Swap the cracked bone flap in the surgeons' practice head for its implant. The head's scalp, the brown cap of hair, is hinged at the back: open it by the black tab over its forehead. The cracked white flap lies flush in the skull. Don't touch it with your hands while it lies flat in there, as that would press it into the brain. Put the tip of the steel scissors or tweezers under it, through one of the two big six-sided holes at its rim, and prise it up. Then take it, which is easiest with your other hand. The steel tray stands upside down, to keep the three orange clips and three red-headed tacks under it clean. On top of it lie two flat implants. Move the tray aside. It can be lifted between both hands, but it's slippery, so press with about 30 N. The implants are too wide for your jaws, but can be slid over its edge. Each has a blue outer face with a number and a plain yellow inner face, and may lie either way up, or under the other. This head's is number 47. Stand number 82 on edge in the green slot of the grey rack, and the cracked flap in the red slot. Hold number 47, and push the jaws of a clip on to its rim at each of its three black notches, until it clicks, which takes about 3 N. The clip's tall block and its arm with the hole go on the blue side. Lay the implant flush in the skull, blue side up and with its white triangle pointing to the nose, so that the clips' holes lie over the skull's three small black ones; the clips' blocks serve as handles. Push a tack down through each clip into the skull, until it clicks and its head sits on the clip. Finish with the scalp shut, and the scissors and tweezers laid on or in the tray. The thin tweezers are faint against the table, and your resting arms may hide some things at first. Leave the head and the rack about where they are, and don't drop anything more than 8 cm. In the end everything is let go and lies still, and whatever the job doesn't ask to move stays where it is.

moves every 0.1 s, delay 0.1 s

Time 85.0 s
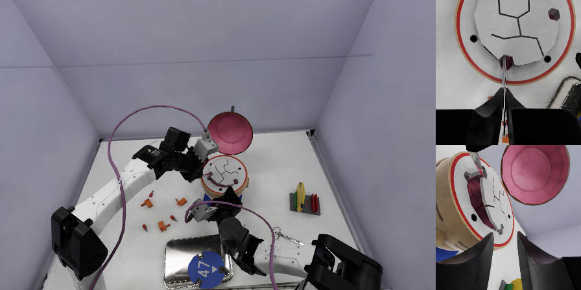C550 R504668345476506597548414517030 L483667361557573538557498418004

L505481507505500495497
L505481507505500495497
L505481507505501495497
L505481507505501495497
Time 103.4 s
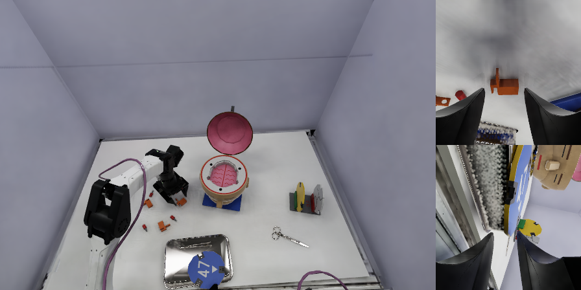C550 R493705277494532595498405532030 L455712359500600503570498572052

R500500497 L500498501
R500501497 L500498501
R501501498 L500498501
L500498501
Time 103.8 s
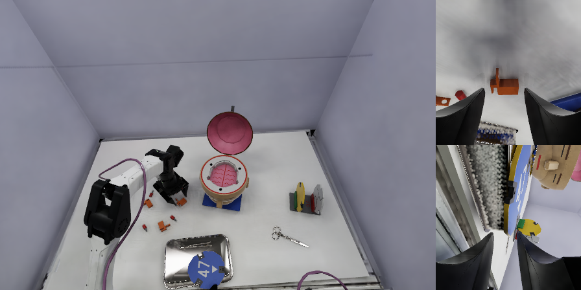C550 R493705277494532595498405531030 L455712359500600503570498572052

L500498501
L500498501
R496500500492498500500 L502502500
R492500501485496499500 L504506499500501499500
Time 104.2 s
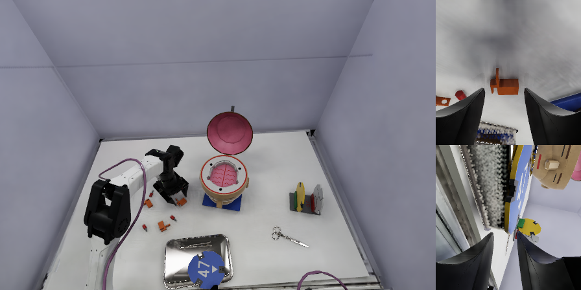C550 R493705277494532595498405532030 L455712359500600503570498572052

R493498507485496501500 L505510496499502499500
R494493513488497504500 L507514492497503500500
R496496517493499504500 L506514491497503500500
R499502518496500502500 L505514489496503500500
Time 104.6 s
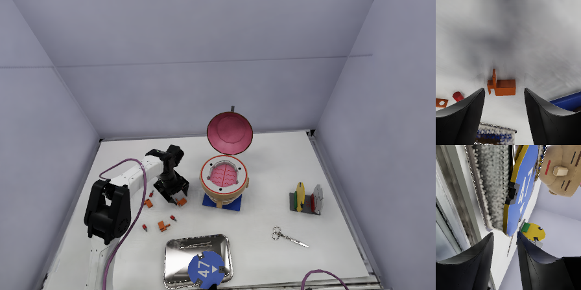C550 R492705278492542590496409542030 L456712359500600504570497572052

R500504513 L502514490496502500500
R499501508 L500514490495501500500
R497498505499499503490 L500514489495501501500
R497496504499500503490 L499514489495501501500
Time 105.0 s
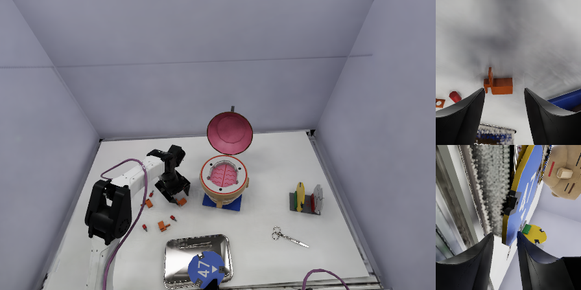C550 R493707281493544590495410544029 L457712360501600505570496571052

R498496504499500503493 L500513490495501501500
R498496504499500503500 L500511491496501500500
R498497504499500503500 L501508494497501500500
R499497503 L501505496
